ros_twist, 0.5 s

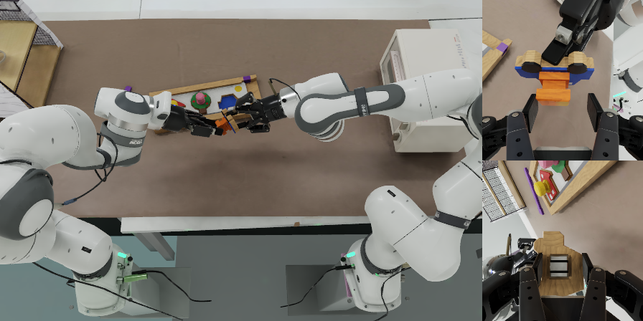R 377 5 142, -3 89 -46, -40 -44 -81, 50. L 347 54 149, 1 -88 -48, -77 -31 56, 58. Camera -241 -13 1200, 42 0 -91, -1 -100 0

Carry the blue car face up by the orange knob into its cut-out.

right_twist: {linear: {x: -0.001, y: 0.000, z: 0.000}, angular: {x: 0.00, y: 0.00, z: 0.00}}
right_gripper: {position: 0.010}
left_twist: {linear: {x: -0.001, y: 0.000, z: 0.000}, angular: {x: 0.00, y: 0.00, z: 0.00}}
left_gripper: {position: 0.058}
